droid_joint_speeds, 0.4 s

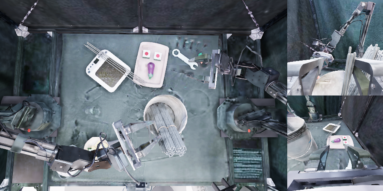R joints -71 -17 62 95 57 -132, 201 -205 164, 14 93 -34, 99 -14 1, 52. L joints -23 3 22 113 54 -115, -40 -46 322, 43 -90 3, -89 -43 -16, 43. Camera 3 -2 882, 12 -2 -99, 1 -100 2

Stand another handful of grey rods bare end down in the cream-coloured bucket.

[0.00, 0.00, 0.00, 0.00, 0.00, 0.00, 0.00, -0.27, -0.30, 0.04, -0.70, 0.07, 0.58, 0.17]
